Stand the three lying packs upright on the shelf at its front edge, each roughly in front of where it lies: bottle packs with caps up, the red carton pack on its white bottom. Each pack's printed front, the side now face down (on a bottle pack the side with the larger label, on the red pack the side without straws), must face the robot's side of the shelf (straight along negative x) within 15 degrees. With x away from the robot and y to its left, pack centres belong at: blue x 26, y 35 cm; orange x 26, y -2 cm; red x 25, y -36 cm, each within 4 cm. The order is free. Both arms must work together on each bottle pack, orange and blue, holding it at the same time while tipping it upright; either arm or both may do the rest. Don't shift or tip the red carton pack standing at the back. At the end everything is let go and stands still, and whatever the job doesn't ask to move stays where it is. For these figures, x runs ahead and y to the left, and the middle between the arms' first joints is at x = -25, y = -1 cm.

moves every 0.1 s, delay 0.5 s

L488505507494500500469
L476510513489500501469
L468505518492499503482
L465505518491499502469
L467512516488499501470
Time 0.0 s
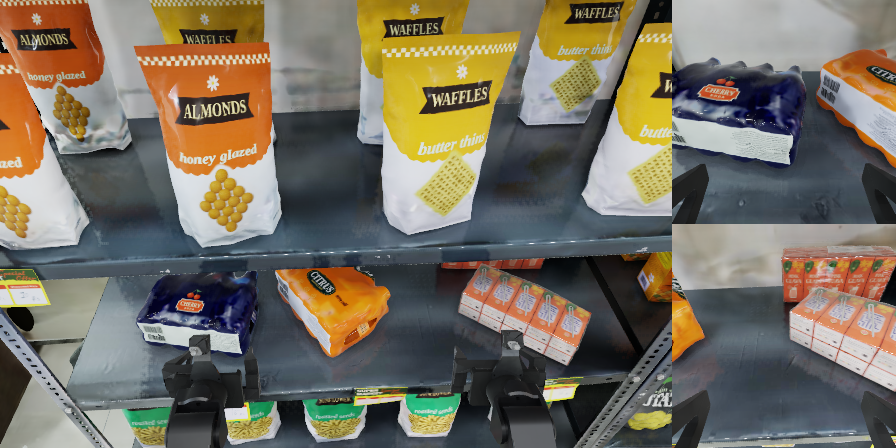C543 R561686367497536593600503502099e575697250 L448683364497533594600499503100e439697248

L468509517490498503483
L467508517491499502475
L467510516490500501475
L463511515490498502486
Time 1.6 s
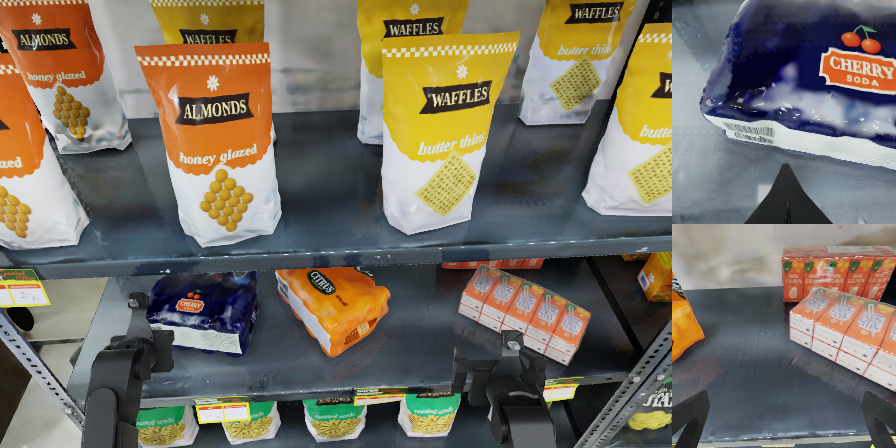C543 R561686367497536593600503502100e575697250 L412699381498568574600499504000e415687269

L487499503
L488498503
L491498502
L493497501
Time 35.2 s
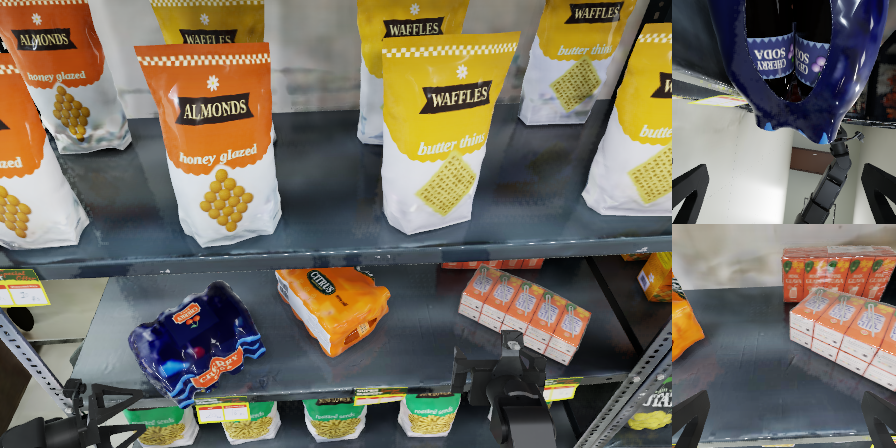C543 R561686367497536593600503502099e575697250 L413704348585523547519403513099e390669253

L497498500
hold
hold
hold
hold
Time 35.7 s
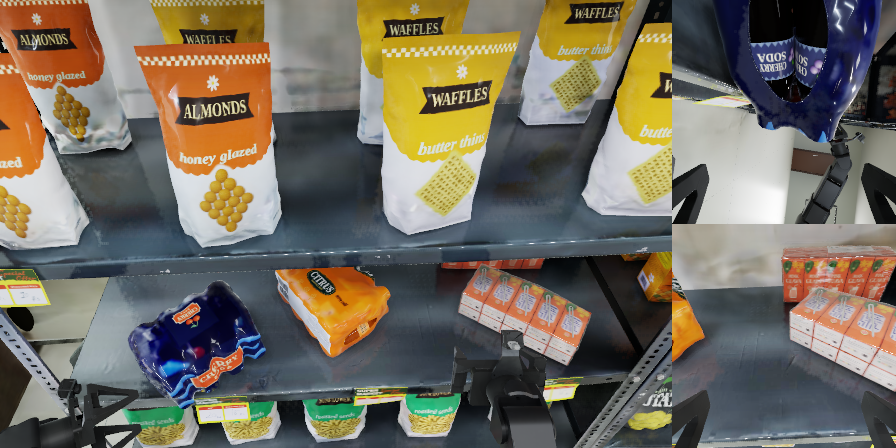C543 R561686367497536593600503502099e575697250 L411704348585524547520403513099e389668252

hold
R480501494504489489500 L502499498514501510500
R460501487507478479500 L504498495528501519500
R449509479505473474500 L507499492531501519500
R451508478506473474500 L511499492531502518500
R449504480507473476500 L514499495531502517500
R451503481508473475500 L513499494531501517500e516516489
R449502481508473475500 L511498496531501517500e522521490
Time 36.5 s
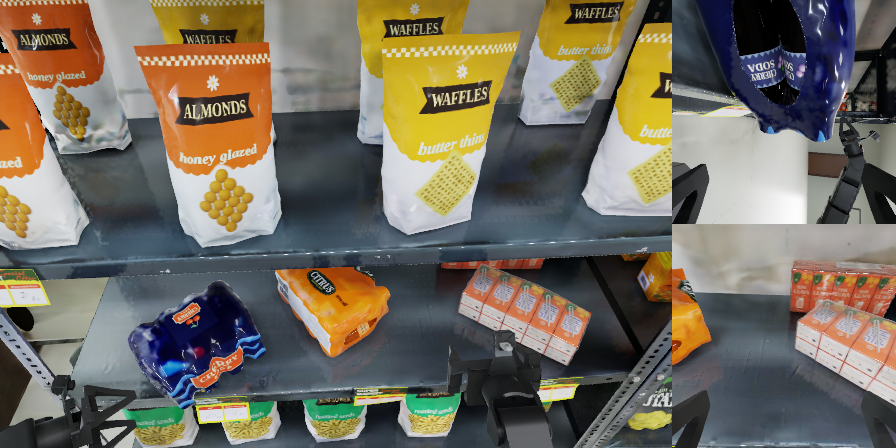C543 R556685366492531595599492511099e578697250 L409703348582527551532405498099e389668251

R450497484509473475500 L509499495530501519500
R469494491506484487500 L510496500531499518500
R490494497503495498500 L510492503532499518500
L510483509534499518500e553533511
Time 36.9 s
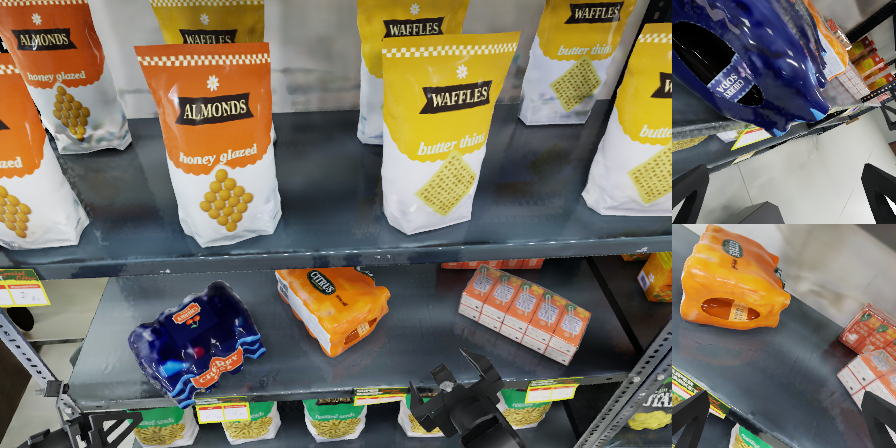C543 R536688358467529590578454543099e591693250 L410702345574527562561433457099e393672245

R501502499 L507477515536497518500e501499480
R501502499 L507485499533502533500
R501502498 L518493487528507538500e474480456
R501502498 L524496494524506533500
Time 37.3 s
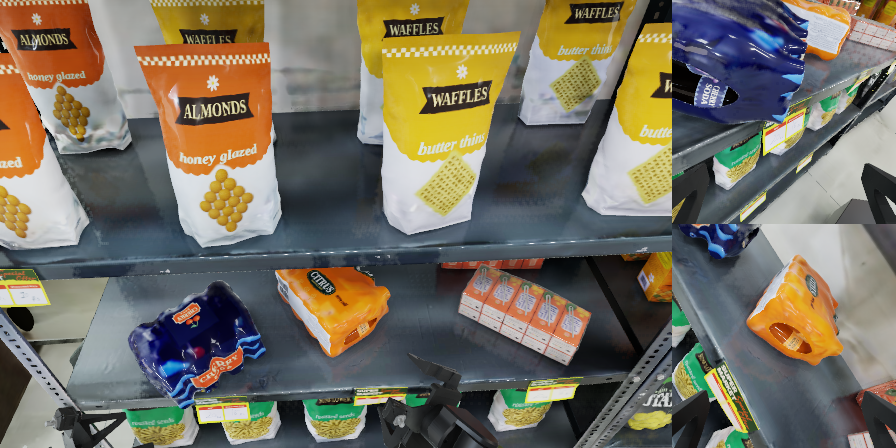C543 R521688352450531581548433556099e598690259 L413706339568529567573481434099e405682242

R502502499 L523496501524503529500
L520497502524501529500
L522502500522501528500
L525507501521500526500
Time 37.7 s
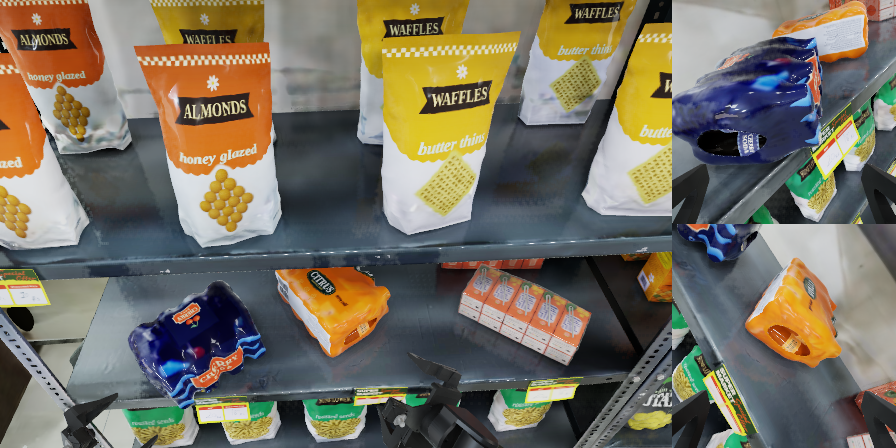C543 R521688352449530581549433556099e598690259 L412702344555518581573537442099e411685237

L524506503521500526500e514507495
L525511513517500521500e513510508
L525520522512500517500
L519517517506499506500
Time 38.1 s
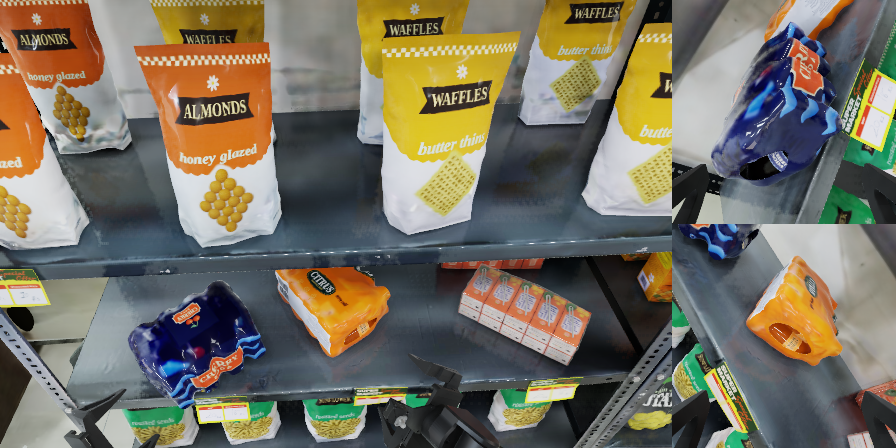C543 R521688352450531581548433556099e598690259 L414700345547516587539585464099e410683229

L513506510
L506503502
L505502502
L506502502
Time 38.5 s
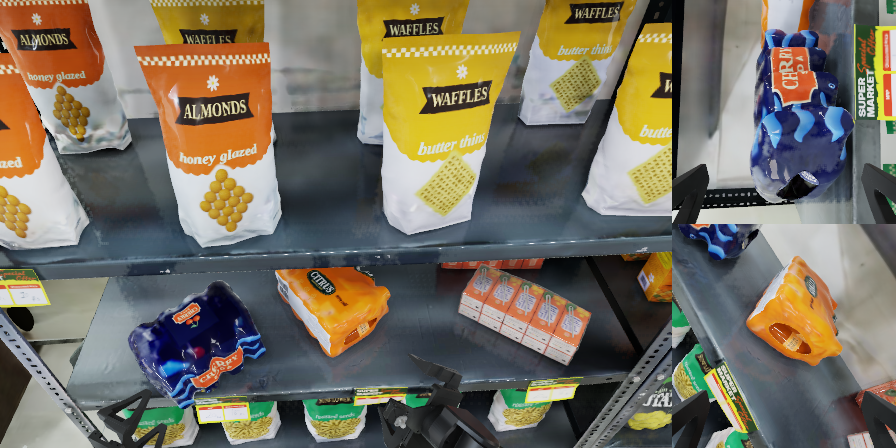C543 R521688352450531581548433556099e598690259 L421701348541509591498600491099e414685228

L506502501
L505502500
L503501501
hold
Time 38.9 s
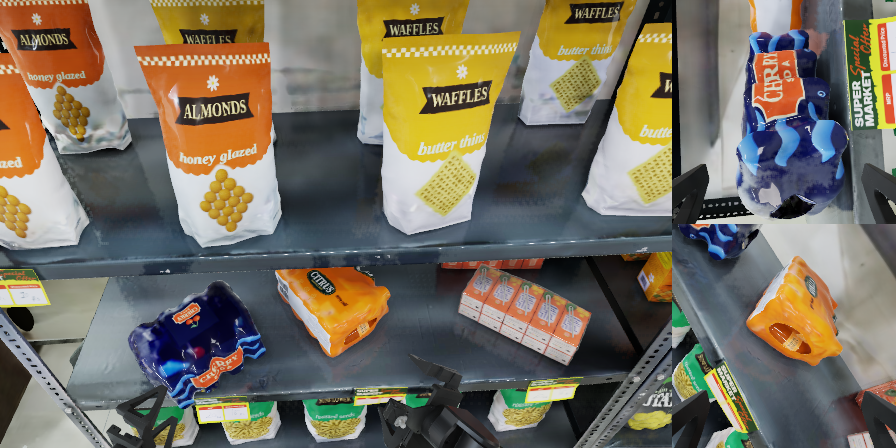C543 R521688352450531581548433556099e598690259 L423704351541508591495600494099e416687232

hold
hold
hold
L504500503
L507500507500498500500
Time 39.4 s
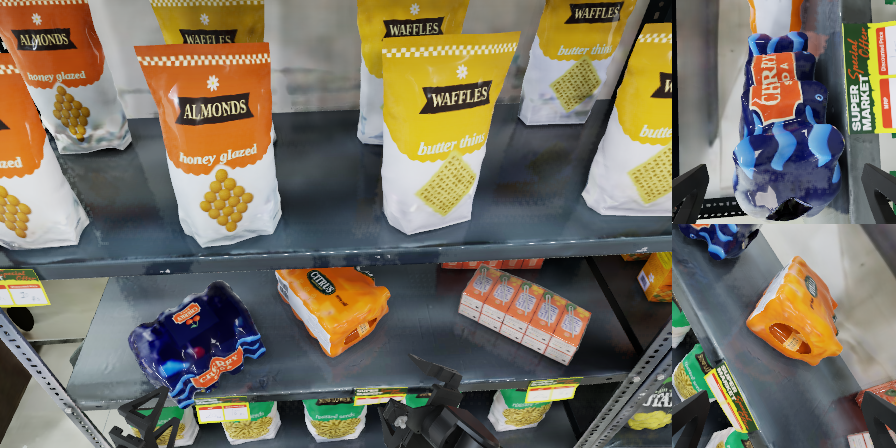C543 R521688352450531581548433556099e598690259 L424704351540508591496600494099e417688232

L509498510
L511496511501499501500
L507496511
L506496510
L504496510
L504497509
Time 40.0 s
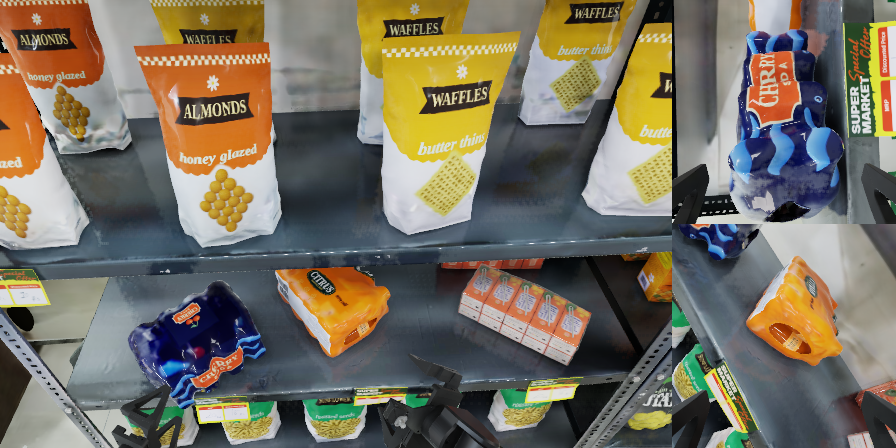C543 R521688352450531581548433556099e598690259 L425705352539507592497600493099e418688233

L504499508
L504500509
L503499507
L503499507
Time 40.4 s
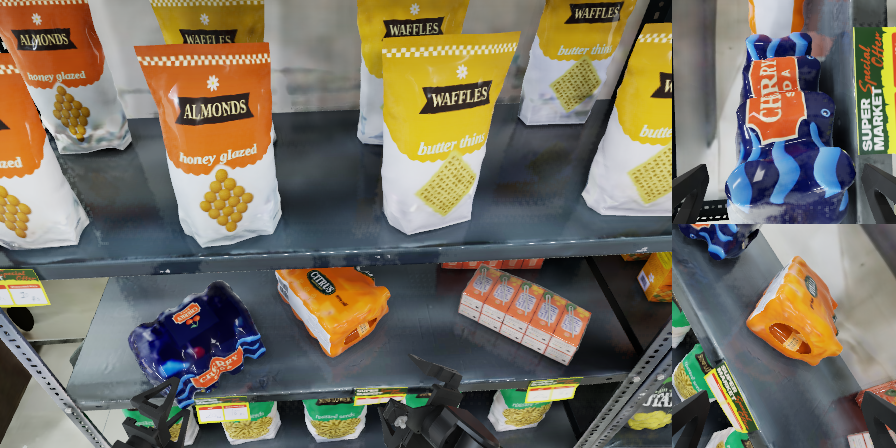C543 R521688352450531581548433556099e598690259 L428704356538507592497600494099e420690235

L503499507
L502498507
L501498504
L500498502
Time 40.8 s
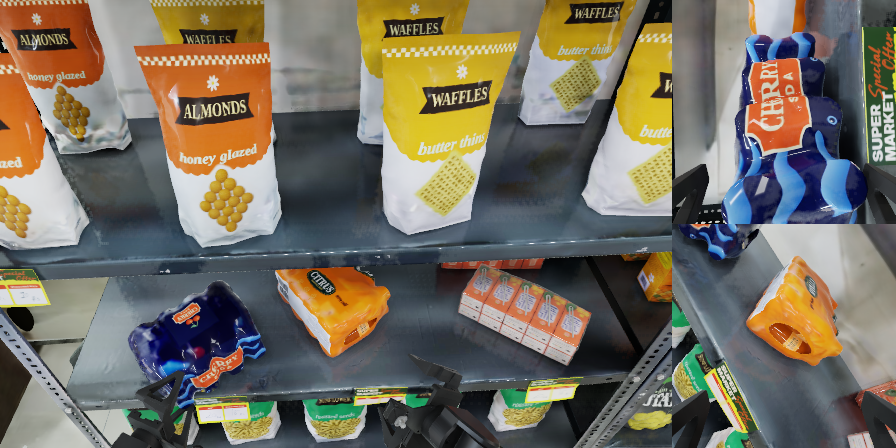C543 R521688352450531581548433556099e598690259 L429704359538507592497600494099e420690238

L500498502501500500461
L500498502501500500461
L500496502501500500471
L500495502501500500471
